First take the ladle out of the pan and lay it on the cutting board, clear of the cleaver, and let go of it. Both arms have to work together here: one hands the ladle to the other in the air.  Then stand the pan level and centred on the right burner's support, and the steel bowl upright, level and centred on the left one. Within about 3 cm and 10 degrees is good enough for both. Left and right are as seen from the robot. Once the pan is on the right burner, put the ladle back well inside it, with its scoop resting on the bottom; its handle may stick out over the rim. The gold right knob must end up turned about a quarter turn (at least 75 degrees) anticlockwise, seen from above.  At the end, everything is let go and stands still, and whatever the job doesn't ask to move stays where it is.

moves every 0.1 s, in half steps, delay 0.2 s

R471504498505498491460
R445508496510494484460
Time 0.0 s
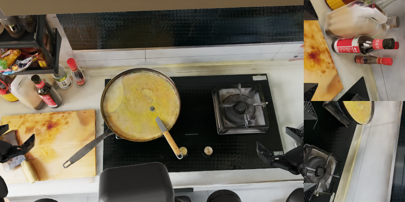C568 R595727313465556575590499543108e586738207 L379764328529558576594499465109e400747210

R414518492508492487460
R404524492503494493473
R418520494500496500489
R443516494
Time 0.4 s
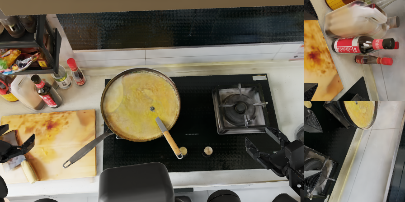C568 R583729312467555577588490546070e579739203 L379764328529558576594499465109e400747210

R452516493495500505500e527418423
R456520488489502506500
R446524490485502510500
R438524491486500514500
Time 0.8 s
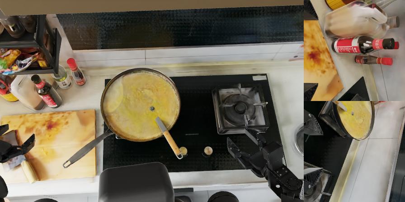C568 R569732312464555575588495546063e579731193 L379764328529558576594499465109e400747210

R430524492482502519500
R424524495479504523500
R421514501479504525500e570466538
R417516500476504528500e574434520
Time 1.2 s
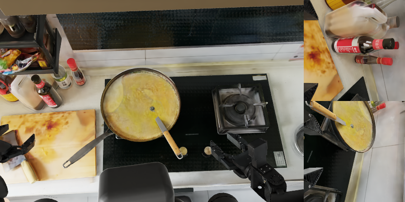C568 R554738310458558569589513543063e589723194 L379764328529558576594499465109e400747210

R403530486462506530500
R393530485456510531500
R414536480459506522500
R438536479466502515500
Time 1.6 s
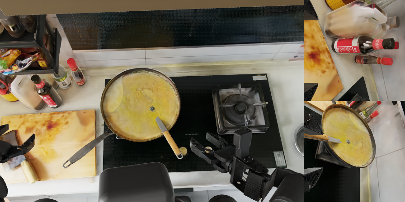C568 R538739311451561562587536533063e602715202 L379764328529558576594499465109e400747210

R470520490481502507500
R489510493494498501500
Re498508500
hold
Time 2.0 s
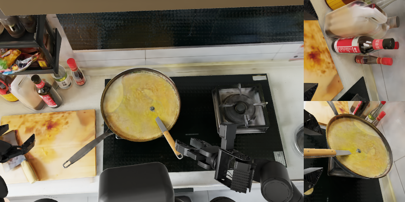C568 R528744308446567551584549523063e612707212 L379764328529558576594499465109e400747210

hold
hold
hold
R492518497
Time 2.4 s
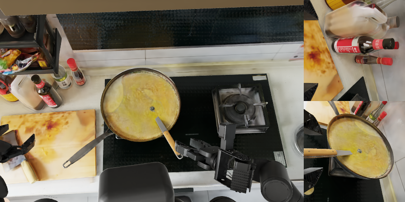C568 R527744308446567551584549524063e612708212 L379764328529558576594499465109e400747210

R481534493498502500500
R469544484498502502479
R467550482498500502479e484528490
R467546480496500503484
R468538486498500502494
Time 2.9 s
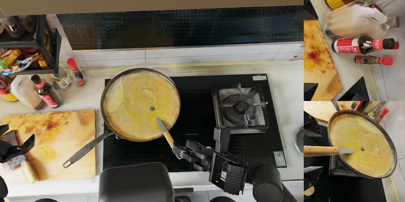C568 R525751308448567552585548522054e610710212 L379764328529558576594499465109e400747210

R479522491498498502464
R489506493498498502465
R498500500500500500474
R500500500500500500487
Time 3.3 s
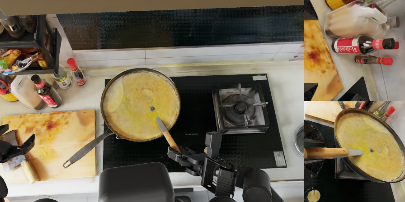C568 R520758305446567551584550522023e609713211 L379764328529558576594499465109e400747210

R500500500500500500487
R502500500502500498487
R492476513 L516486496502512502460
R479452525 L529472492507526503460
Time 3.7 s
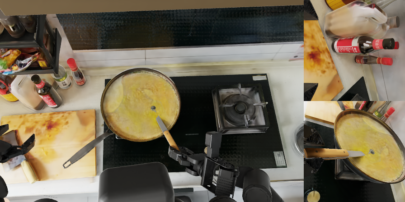C568 R520758305446567551584550522023e609713213 L379764328529558576594499465109e400746210

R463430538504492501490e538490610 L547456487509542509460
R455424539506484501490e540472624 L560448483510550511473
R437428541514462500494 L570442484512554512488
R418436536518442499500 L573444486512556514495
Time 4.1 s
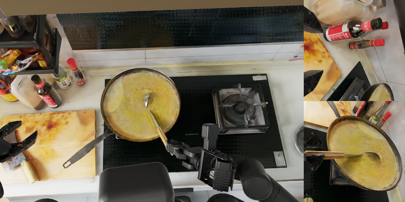C568 R514747311444567549583551525010e615705232 L390755326547555569580506440066e395743210

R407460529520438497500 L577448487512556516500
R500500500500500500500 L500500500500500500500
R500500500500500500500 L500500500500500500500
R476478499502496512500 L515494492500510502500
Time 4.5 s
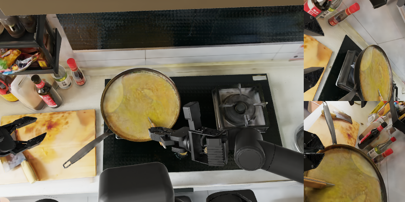C568 R503739316433565537573545552008e620684256 L400747324560555558561515423061e389739211

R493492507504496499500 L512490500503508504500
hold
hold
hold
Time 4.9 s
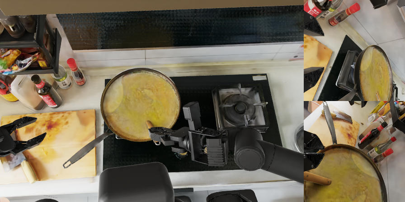C568 R500737316429561536569549553008e620684256 L401746323562555556558516420061e388739211

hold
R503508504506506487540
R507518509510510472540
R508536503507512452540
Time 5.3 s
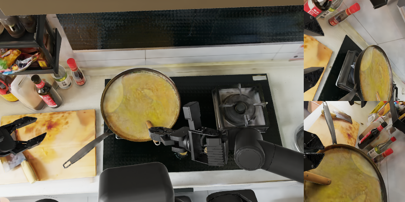C568 R500737318432562539572546552016e617676262 L402746323562555556558516420061e388739211

R509546509506516441528
R497552505491512439517
R485550508478510443509
R479526519478506459500
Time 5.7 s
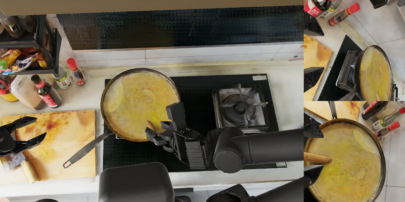C568 R504745320466582545590515541059e600651281 L402746323562555556558516420061e388739211

R476514516478502475500e424490549
R487506510486502490500e471508526
R491502505
R497502496
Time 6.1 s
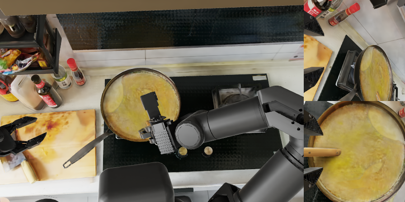C568 R501749323486593535593500536062e580642294 L402746323562555556558516420061e388739211

hold
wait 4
R502520498
R502540498498500498500
R505558493495500497480
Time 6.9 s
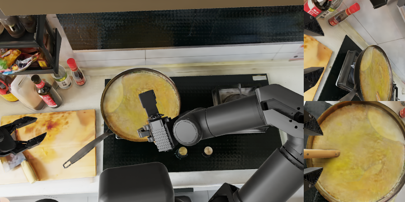C568 R500750323486593534593501536062e579643296 L402746323562555556558516420061e388739211

R505560495495502497480e488542532
R507556495495502497485e494544529
R505552493496502499494
R504532497498500500464
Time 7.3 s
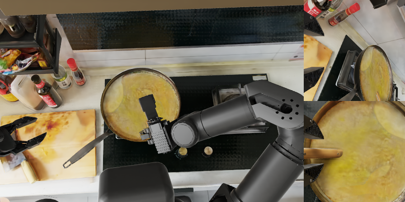C568 R501760323488594532593500536046e577648300 L402746323562555556558516420061e388739211

R504514497498500500465
R500502502500500500474
R500500502500500498488
R502500502500500498488
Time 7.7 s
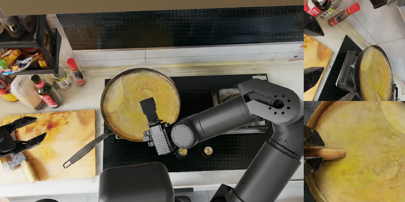C568 R501765322487594531593501536022e576652303 L402746323562555556558516420061e388739211

R502500502502500500488
R496476501
R492450499
R480426505505494503490
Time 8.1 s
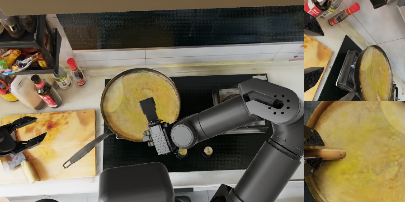C568 R502764322489595530594500535022e577651302 L402746323562555556558516420061e388739211

R477420507509490505490
R448422503524478511490e516484482 L520498501501514508500
R421426499537466519490e505494493 L541494504502526516500
R391456487533456520490 L561488503501544522500
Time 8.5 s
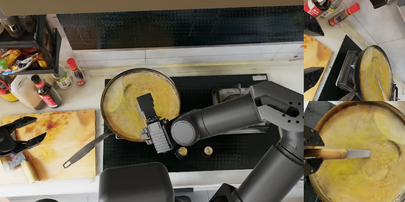C568 R498752322485593534591500541022e578646299 L402746323562556555556517419061e387738212

R379480485529452516490 L573484502501558524500
R373506488522448511490 L571484502501562522500
R376524492515448504490 L569484502499564520500e421414586
R382540497508448497490 L565490501497564521500e425398594
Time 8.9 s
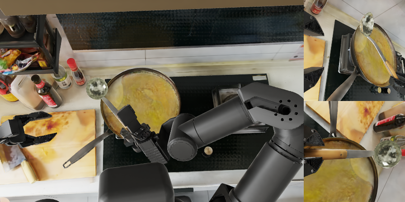C568 R472744320457579544570498571022e569646302 L417743324569566530518525405061e376729224

R387544498503448495490e416528532 L557498500497560521500
R414538504501458496490e439534527 L544510498496548517500
R434530503499470496490 L532516499498536512500e492464568
R466514501502486498490 L518510501499518506500e497482535
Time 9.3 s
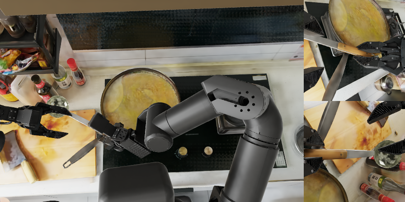C568 R451753320446579529541494591022e554649308 L429743323566575500474523406061e365715240

R486502500 L503502504
R496498499
R496498499
R496498499
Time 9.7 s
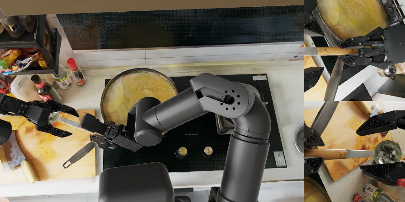C568 R447755320445580526535494593022e549651310 L432744323564577495466522409061e365712247

R496498499
R496498501
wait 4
L516518496492500501500
L531536493482502501500
L543542492480504499482
Re513520508 L542538496480502499482e515514536
